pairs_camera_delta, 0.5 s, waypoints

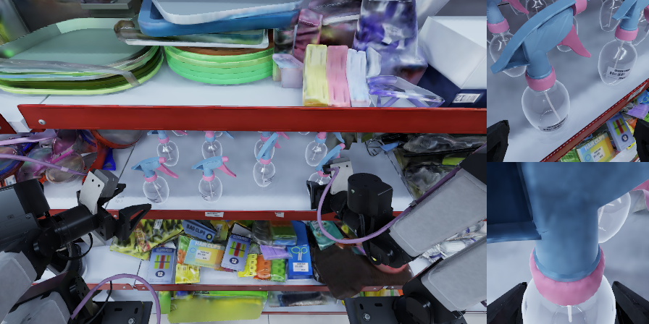R 209 55 621, -20 -40 90, 97 -17 14, 61. L -251 81 521, 55 -29 79, 80 44 -40, 89. Camera 558, 1 -68 -74

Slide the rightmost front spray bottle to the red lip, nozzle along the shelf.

R: position x=+26 y=+14 z=-14 rotation rx=+1.3 ry=+22.2 rz=+20.4 grip=-40 | L: position x=+0 y=+0 z=+0 grip=+1
